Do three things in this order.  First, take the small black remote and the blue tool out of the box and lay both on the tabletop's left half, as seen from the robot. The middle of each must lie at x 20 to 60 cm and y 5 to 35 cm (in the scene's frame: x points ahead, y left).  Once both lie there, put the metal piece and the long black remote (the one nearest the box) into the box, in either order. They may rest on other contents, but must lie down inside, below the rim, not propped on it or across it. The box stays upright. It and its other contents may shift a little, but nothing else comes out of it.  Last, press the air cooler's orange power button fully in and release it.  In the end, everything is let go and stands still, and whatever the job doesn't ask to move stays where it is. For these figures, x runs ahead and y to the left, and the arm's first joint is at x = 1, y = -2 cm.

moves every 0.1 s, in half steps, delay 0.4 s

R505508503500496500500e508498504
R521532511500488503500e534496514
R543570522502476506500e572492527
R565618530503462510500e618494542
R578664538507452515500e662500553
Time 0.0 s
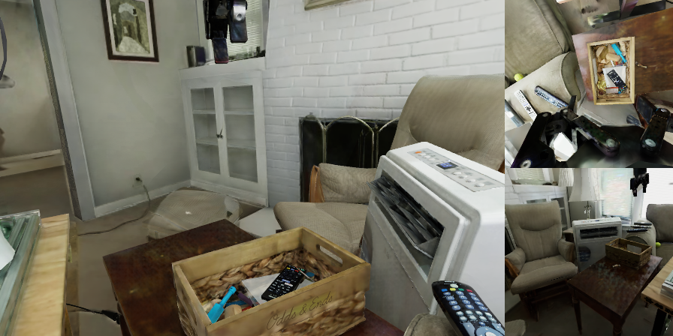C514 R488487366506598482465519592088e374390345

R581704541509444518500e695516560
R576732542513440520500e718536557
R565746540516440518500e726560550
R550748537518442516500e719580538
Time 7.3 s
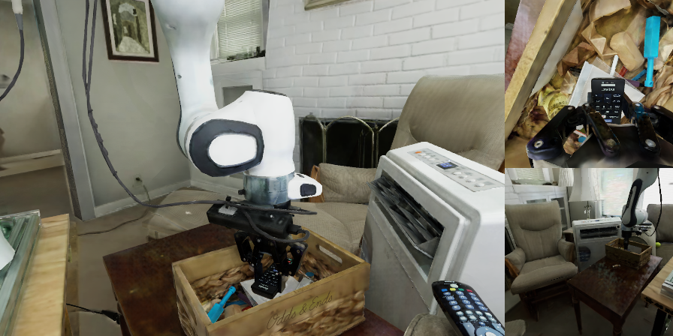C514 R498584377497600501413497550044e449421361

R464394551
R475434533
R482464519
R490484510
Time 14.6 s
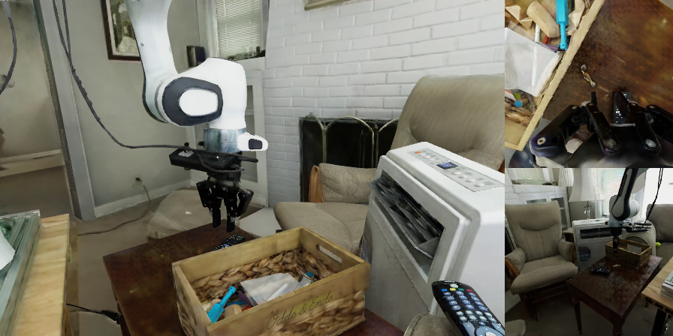C514 R475570408490600501415491552035e433409374

R508492417511498517500
R509498419511498517500
R514502420511498517500
R518506422512498516500
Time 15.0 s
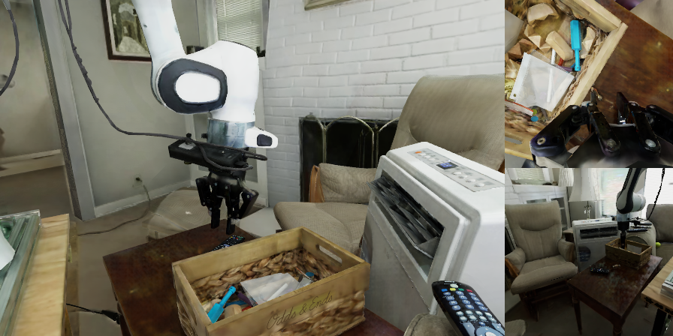C514 R476565394484599502416485552035e431405365

R522510421512498516500
R515538442511498514500
R506566462512498511500
R498580481510498510500
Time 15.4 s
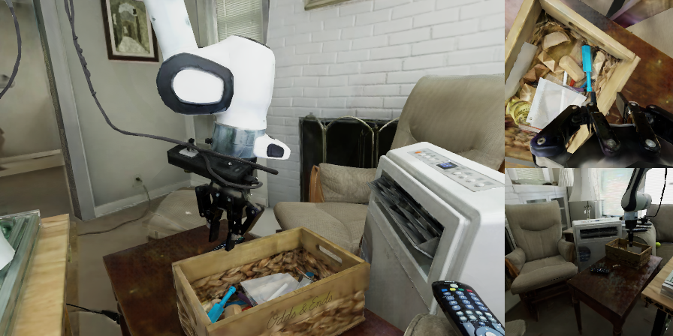C514 R477566379477597504417479552035e433404358

R493594501509498505500
R494600512508498504500
R494598518508498501500
R501578517508498501500
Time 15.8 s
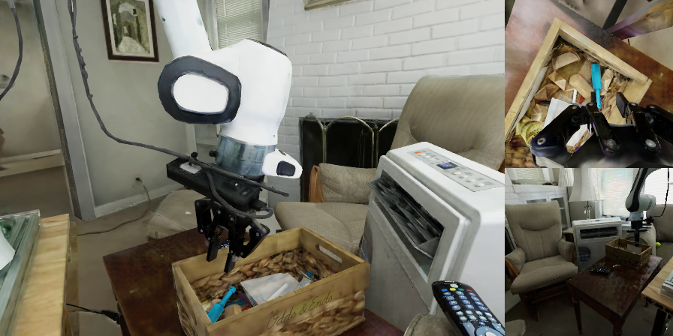C514 R476570368472596506419473552035e437407354

R503568520507498499500
R506558521507498499500
R509552521507498499500
R509546521507498499500
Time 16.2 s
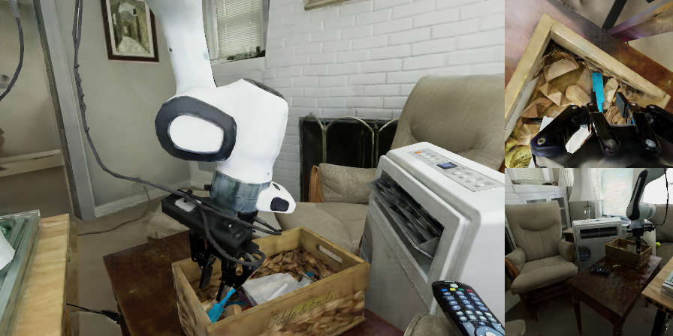C514 R472582367470595506419471551035e445415353

R509540521507498499500
R511534520507498499500
R509530518506500498500
R509530518506500498500
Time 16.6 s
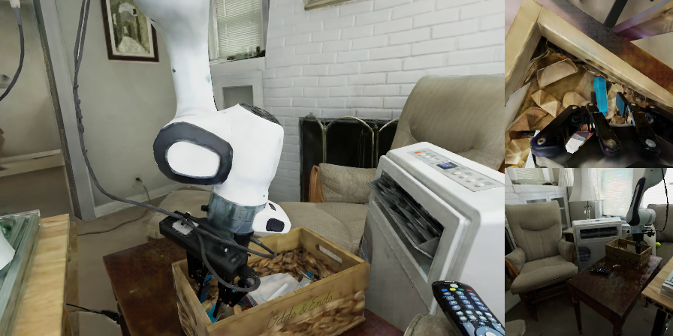C514 R470590367469595506419471551035e450421354

R509530518506500498500
R509528518507498499500
R512522518507498499500
R512518518507498499500
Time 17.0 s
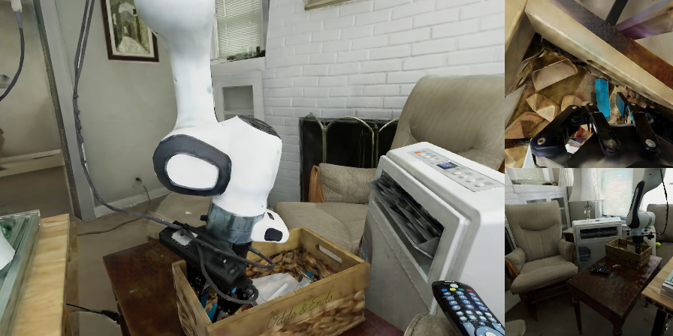C514 R470593367469595506419471551035e453424354

R514514517506500498500
R514510517506500498500
R514510517507500499500
R512508516507500499500
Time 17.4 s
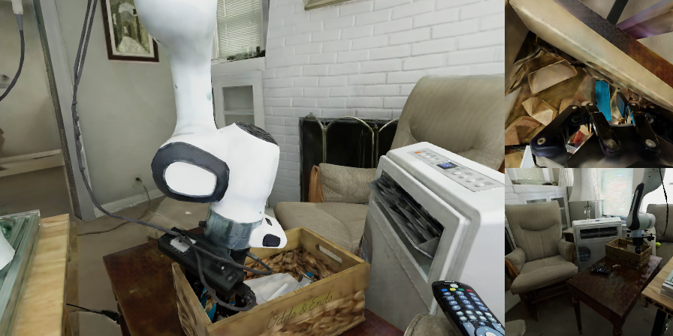C514 R469596368469595507419471551035e454426354

R511508514
R508508507
R504504502
R503504500
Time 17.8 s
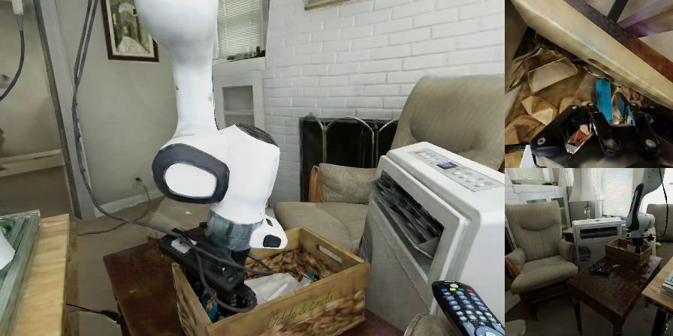C514 R470596369470595507419471551035e454427354

hold
hold
hold
hold
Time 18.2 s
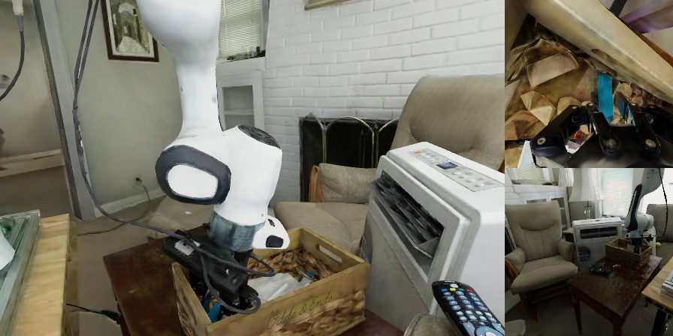C514 R470597370470595509419470550035e455428354

hold
hold
hold
hold
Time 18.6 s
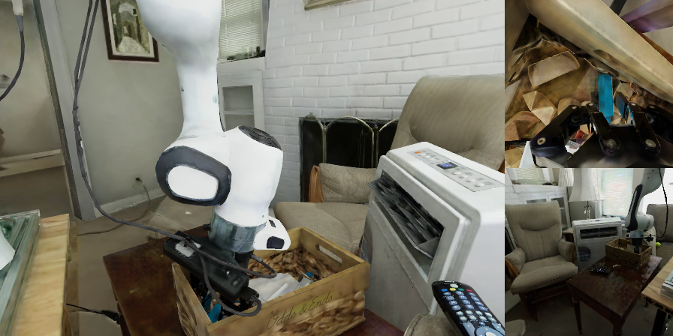C514 R471597369470595510419470550035e455428353

hold
R497502502498498501464
R497502502498498501464
R498504501498500501467
R498506501497500500477
R497506502497500500477
R496504501497500500477
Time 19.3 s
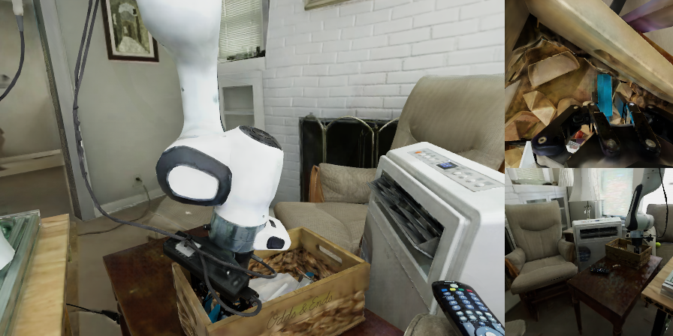C514 R471597370470595510419469550027e455428353

R506482501
R514458499
R526422497
R532384495
R526354500
R514334504
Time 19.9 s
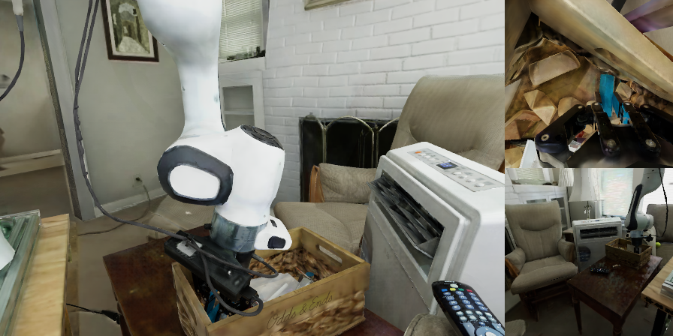C514 R471597370470595510419469550023e455427353

R491330515
R467332526
R452342533
R443350535496504501490
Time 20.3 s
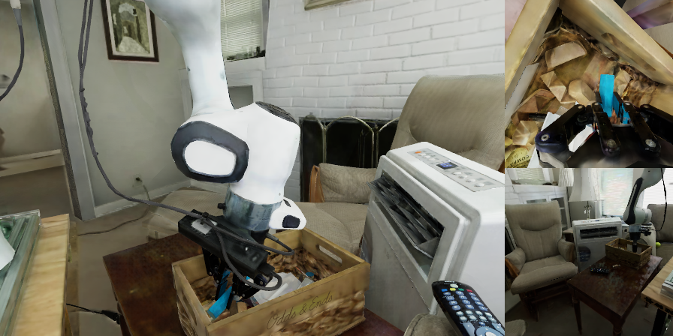C514 R478586371470595510418469549023e450420353

R446374528494504499490
R451394519494504499490
R458428505493504501490
R462454497493504501490
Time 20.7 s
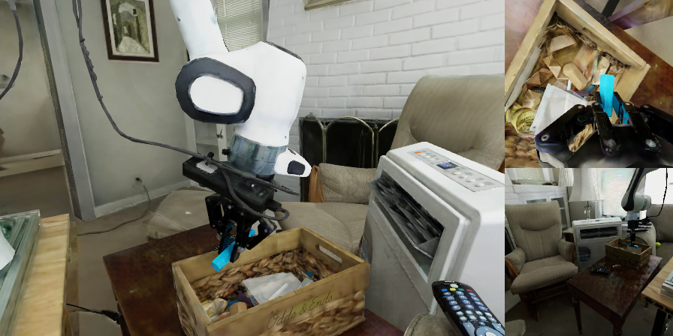C514 R480566376470595511418468548023e436407354

R468472492494506502490
R471480492496506501490
R474482493496506501490
R475480491494504499490
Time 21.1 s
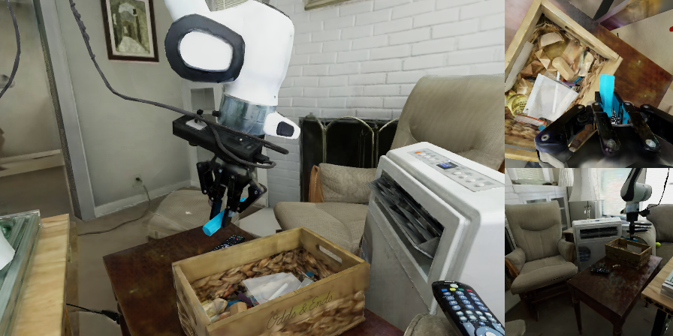C514 R477553380470595511417469547023e425399355

R479480493
R486482496
R493488495
R498494494
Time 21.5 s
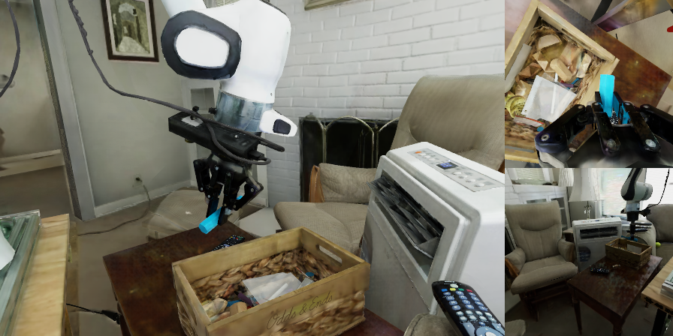C514 R475553380470595510418468548023e423398355

R501502494
R503506495
R503506498
R504506499
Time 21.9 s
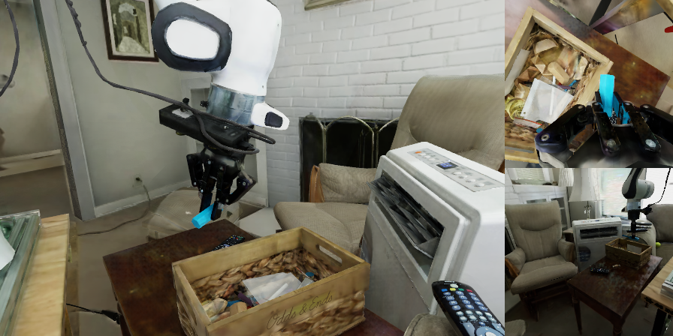C514 R473550380470595509419470550023e420396355

R504506499
R504506499
R503506500
R504506502
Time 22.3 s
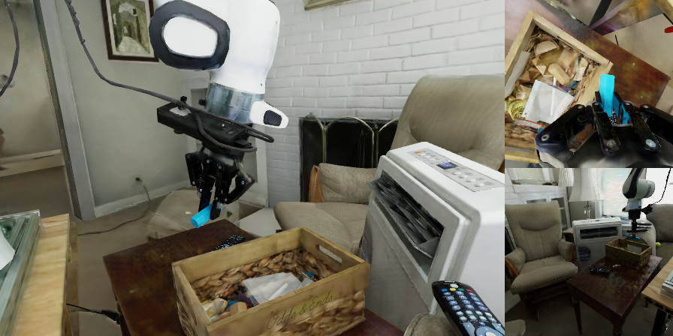C514 R472549379471595509419470550022e419396355

R506504501
R507504502
R507502502
R506500501
hold
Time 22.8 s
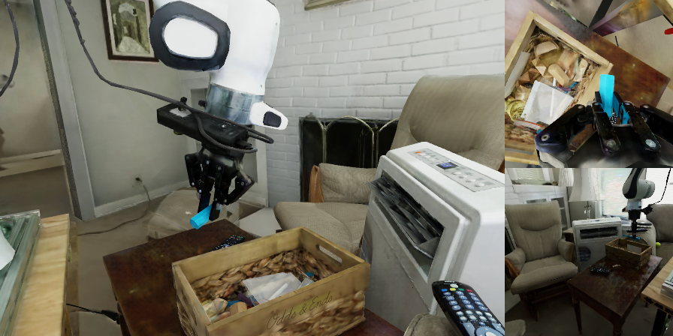C514 R472550379470595509419470550022e419396355

hold
hold
hold
hold
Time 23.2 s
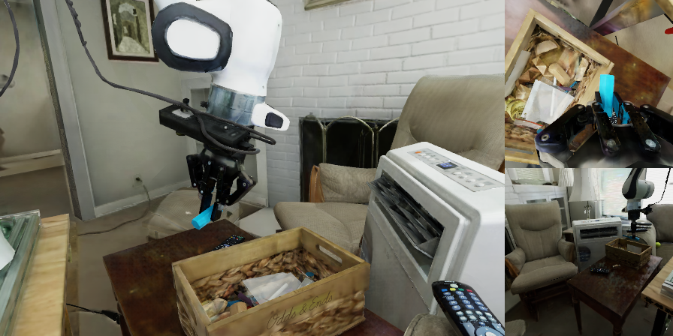C514 R473550379470595509418470549022e420397355

R497504505e504502502
R493518521498498501490e514508512
R488536546496496501490e528518526
R479560573492492499490e543530548
R469584596488488497490e556542571
R456604612483486495490e560556595
R442620617479484493490e556568619
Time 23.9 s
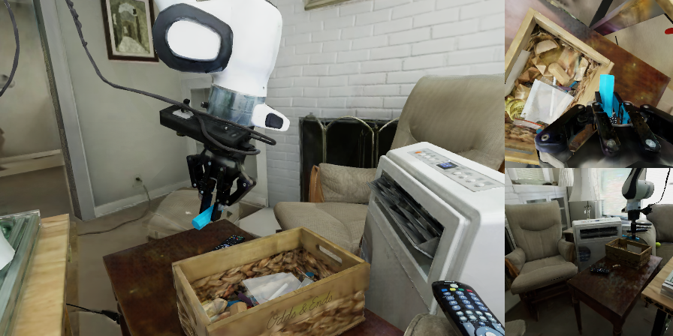C514 R472551380470595508418470549022e421397357

R431630613477482490490e544580639
R424636604477480487490e526588653
R420636592479478483490e504594660
R420632576481478479490e480596659
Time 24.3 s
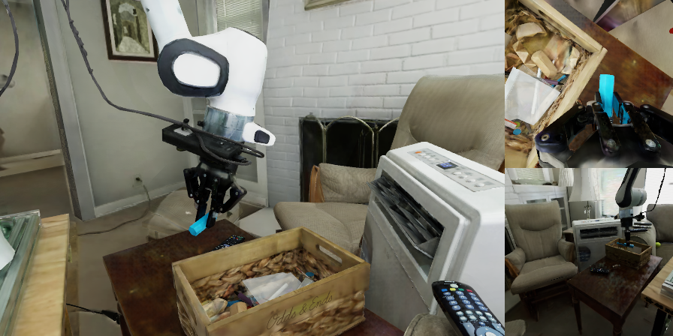C514 R467561394470596500415473545022e426402366

R426622561483478478490e460596649
R433608548485478478490e447590633
R446590535489482480490e442580610
R463572524494486482490e449564584
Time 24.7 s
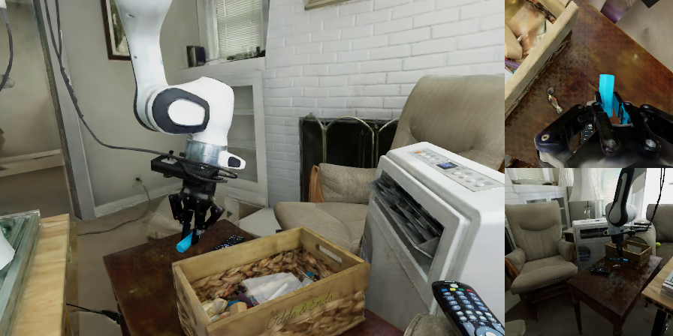C514 R453580410477596486409483538022e429413387

R480548513497490487490e462546555
R495528504498496491490e481526528
R504512499
R509504498
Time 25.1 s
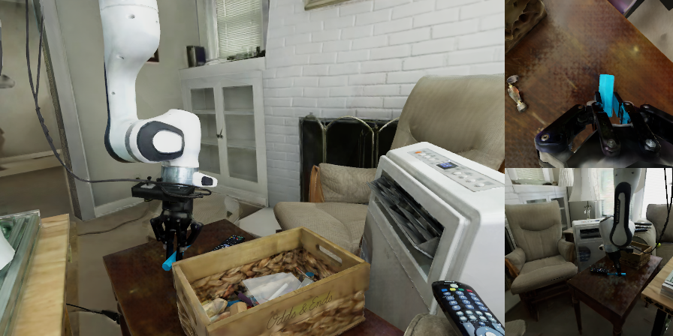C514 R441595418489597477404495527022e422425406

R508500497
hold
hold
R496502498
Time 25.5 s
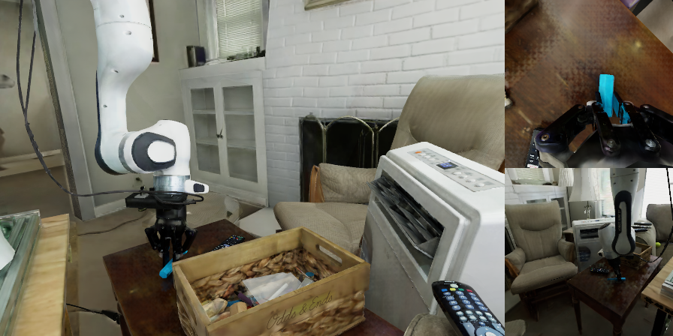C514 R439600420494597475403500524022e418430413

R496500498
R496500495
R496500498
R496498498
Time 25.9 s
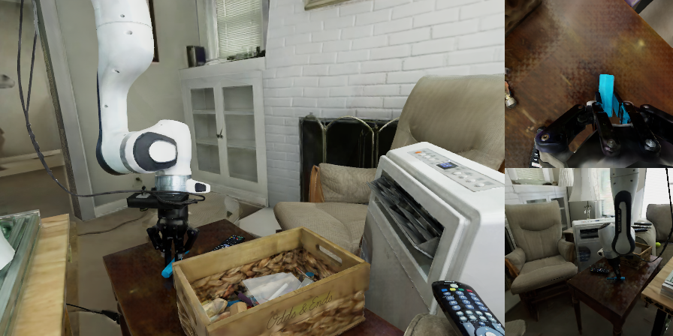C514 R440600420494597475403500524022e418430413

hold
hold
hold
hold
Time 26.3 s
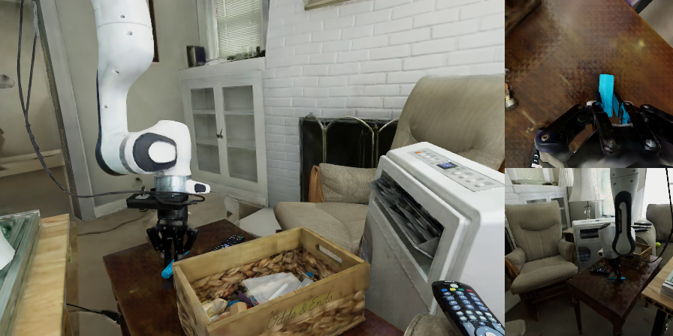C514 R440600419494597475403501524022e418431413

R498502501
R498506501
R498508501501500502521
R500508500500500500521
R500508500500500500521
R500506500500498500513
R500476500
R500446500
R533424490507492499500
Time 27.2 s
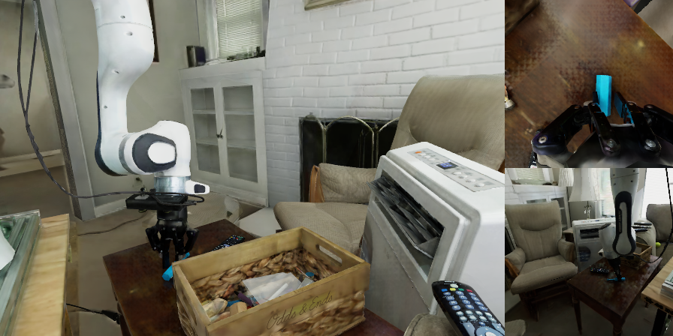C514 R439600419494597476403500525035e418431412

R565406476512484498500
R590422465514478499500
R599446457517476499500
R598470456517474499500
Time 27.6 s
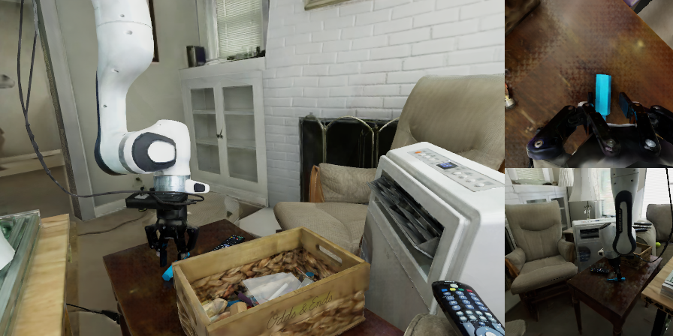C514 R440599420495597476403500524043e419429411

R568484467513480500500
R563492473513478500500
R565494482514476502500
R576496480516474500500
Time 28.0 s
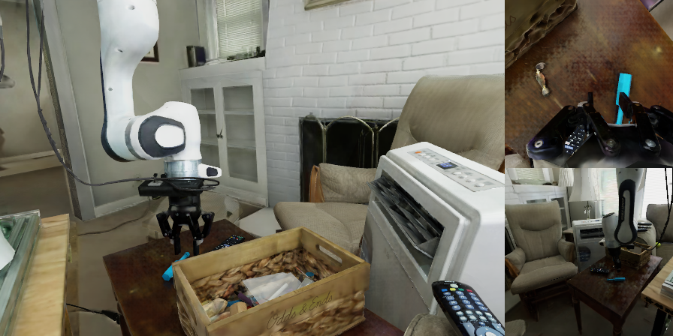C514 R452590416498599483401501516043e423422403

R566496483513480500500
R569512484513480500500
R563528489511480501500
R559538491510480500500
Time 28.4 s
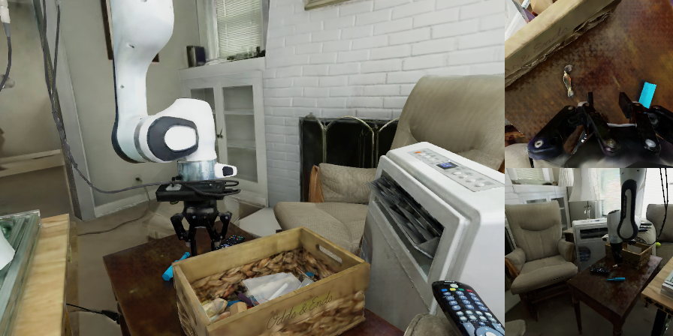C514 R463589411500600490400500507043e432422396

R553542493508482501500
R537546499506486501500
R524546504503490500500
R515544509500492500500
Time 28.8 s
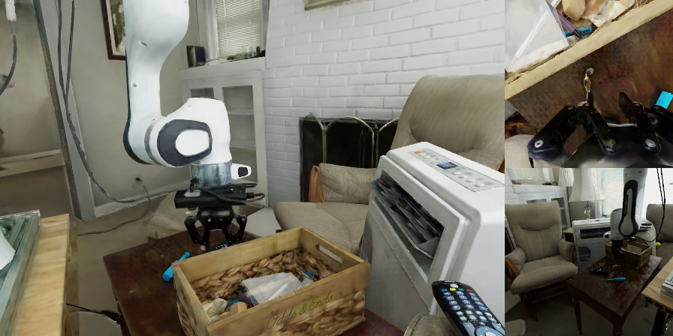C514 R472589408500600497400500500043e439423388

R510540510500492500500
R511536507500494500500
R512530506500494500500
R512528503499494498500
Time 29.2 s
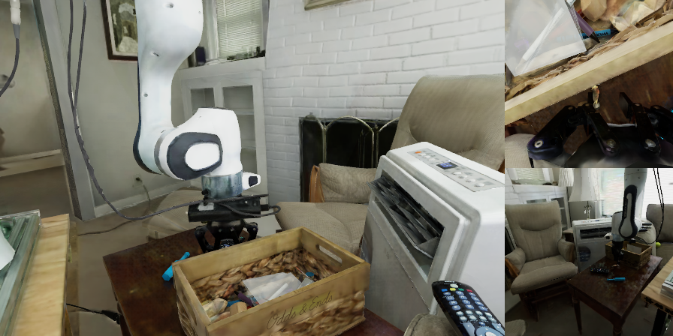C514 R476594406500600500400500496043e445428385

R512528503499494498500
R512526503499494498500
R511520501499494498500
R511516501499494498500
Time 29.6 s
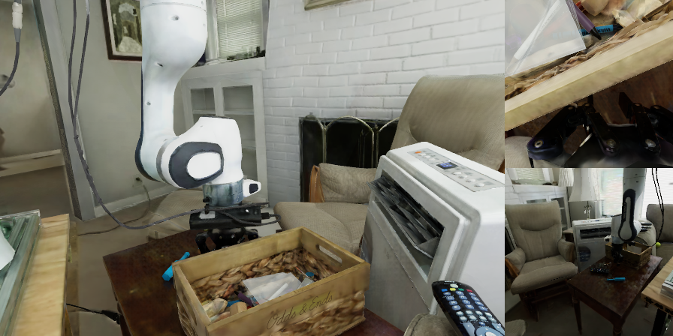C514 R476598407499600500400499496043e447431386

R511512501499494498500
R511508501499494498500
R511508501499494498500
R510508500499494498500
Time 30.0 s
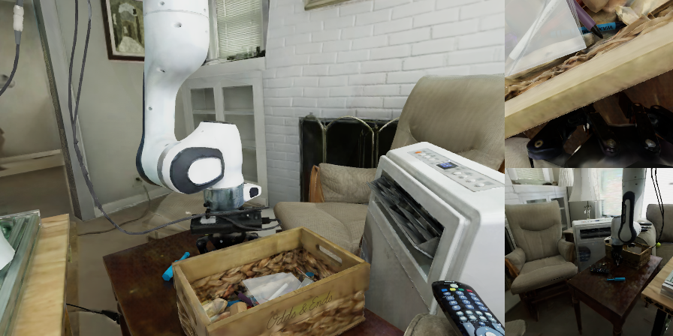C514 R476601407499600500400499496043e448434386

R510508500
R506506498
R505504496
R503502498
